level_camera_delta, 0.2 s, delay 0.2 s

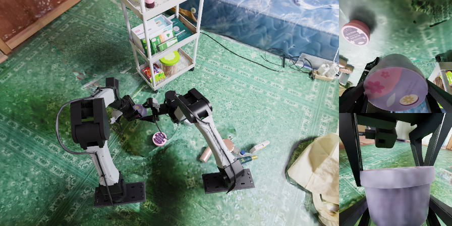R -169 911 490, -99 9 -14, -15 -9 98, 66. L -189 876 483, 46 87 17, -48 8 87, 76. Camera 1070, -2 88 47, 100 2 0

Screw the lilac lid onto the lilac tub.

R499497501501500501459 L499499501524545509459
